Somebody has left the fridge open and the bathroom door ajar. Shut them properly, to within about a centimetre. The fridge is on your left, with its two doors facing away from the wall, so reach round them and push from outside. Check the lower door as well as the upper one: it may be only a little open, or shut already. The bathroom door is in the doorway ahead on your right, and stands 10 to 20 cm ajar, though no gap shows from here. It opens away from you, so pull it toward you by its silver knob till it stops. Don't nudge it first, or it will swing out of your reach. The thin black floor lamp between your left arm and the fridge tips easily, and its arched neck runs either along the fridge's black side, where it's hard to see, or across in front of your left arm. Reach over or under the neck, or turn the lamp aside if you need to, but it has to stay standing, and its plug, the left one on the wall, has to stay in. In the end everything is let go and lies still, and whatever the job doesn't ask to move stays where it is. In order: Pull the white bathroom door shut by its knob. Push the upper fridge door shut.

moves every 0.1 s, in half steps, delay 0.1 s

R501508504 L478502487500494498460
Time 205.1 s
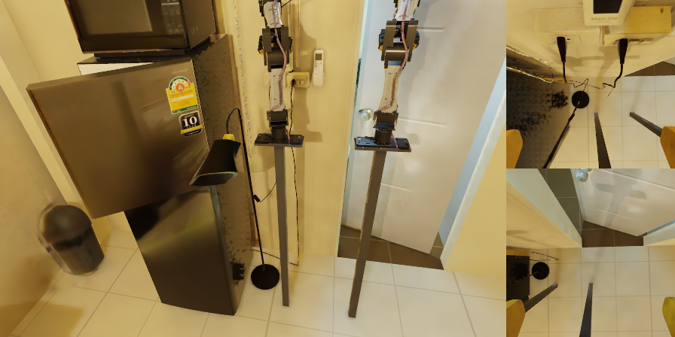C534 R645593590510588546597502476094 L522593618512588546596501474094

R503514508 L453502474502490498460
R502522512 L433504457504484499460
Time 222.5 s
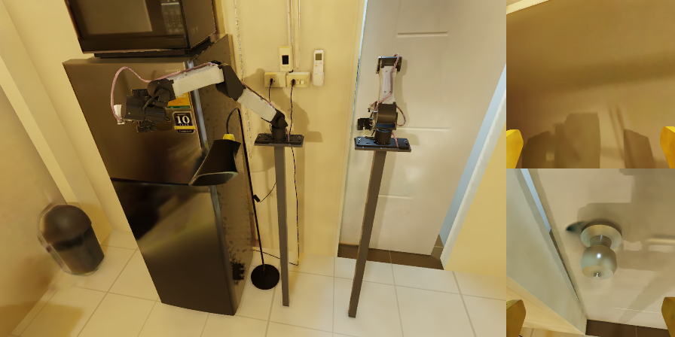C534 R642698625508550586599503489093 L387604510436518575509405531094

L492508499
L496506501
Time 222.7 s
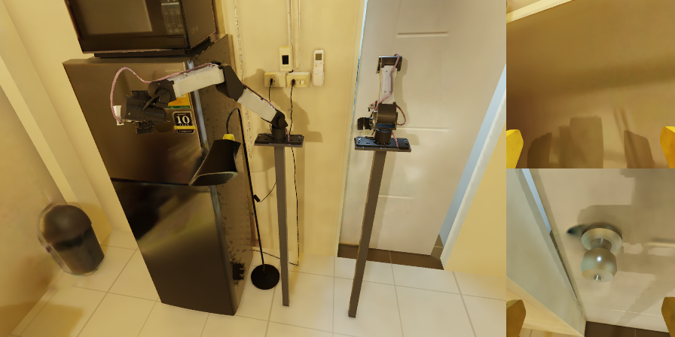C534 R642697625507550587600502491093 L386604509435519574510406533094

L500504502
L500504502
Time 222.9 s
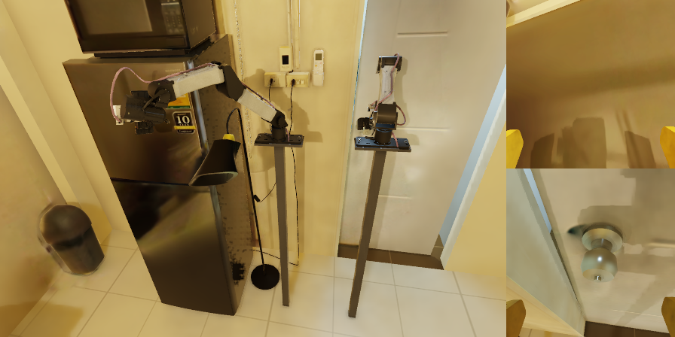C534 R642697625507550587600502491093 L386605508435520573510407535094

L502504502
hold
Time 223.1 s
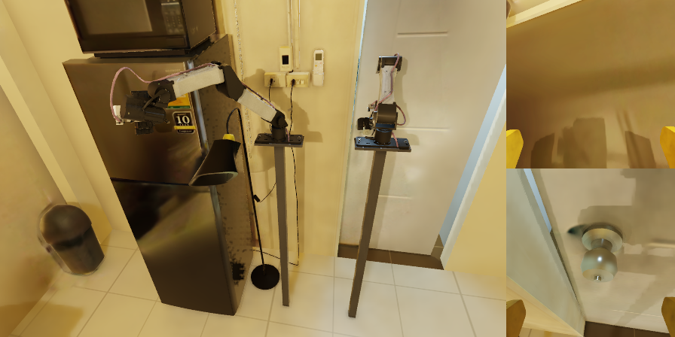C534 R642697625507550587600501491093 L386605508435520573510407535094

hold
hold
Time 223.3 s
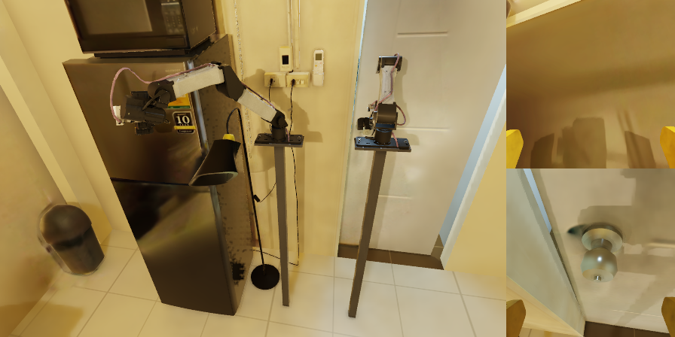C534 R642697625507550587600501491093 L386605508435520573510407534094

hold
hold
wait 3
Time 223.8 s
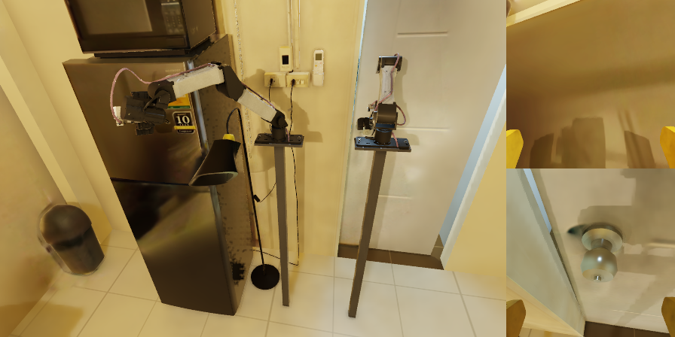C534 R642697625507550587600501491093 L386605508435520573509406534094

hold
hold
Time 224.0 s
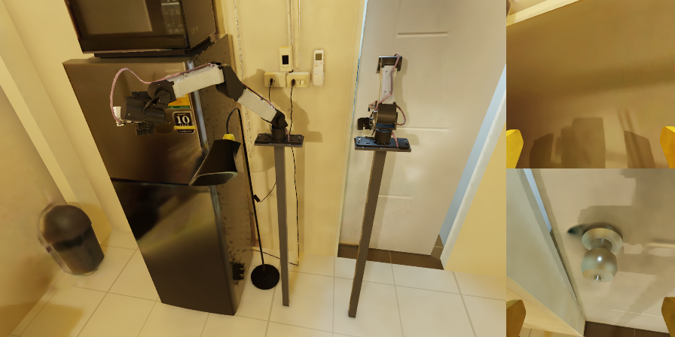C534 R642697625507550587600501491093 L386605509435520573509406534094

hold
hold
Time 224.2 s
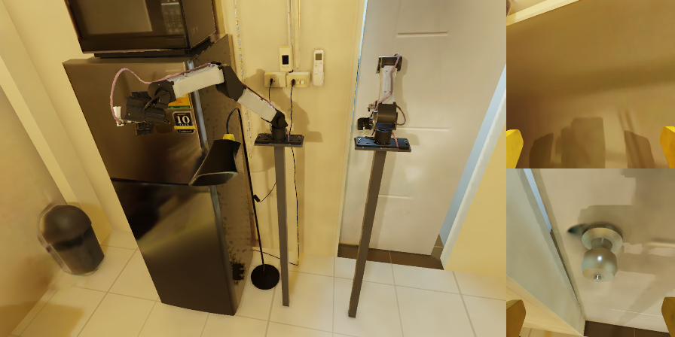C534 R642697625507550586600501491093 L386605509435520573509406534094

hold
hold
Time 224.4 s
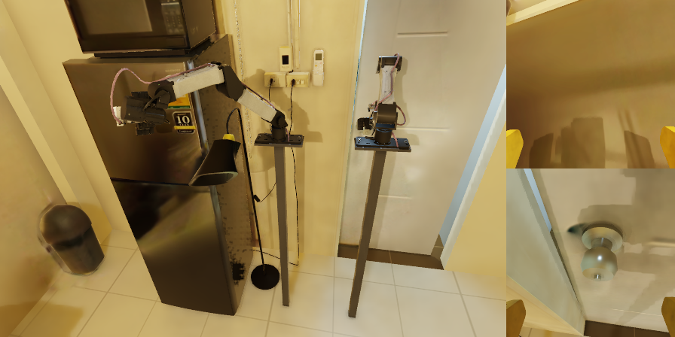C534 R642697625507550586600502491093 L386605509435520573509406534094

hold
hold
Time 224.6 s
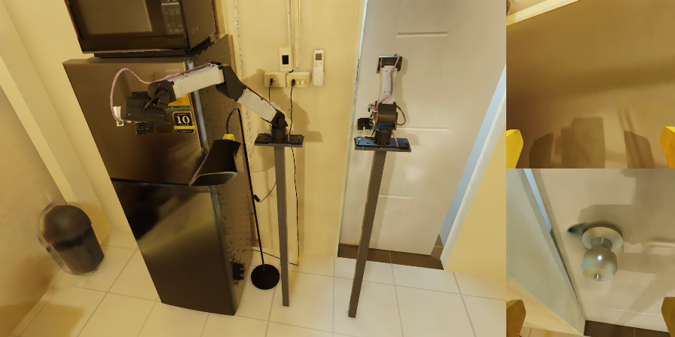C534 R642698625507550586600502491093 L386605509435520573509406534094

done
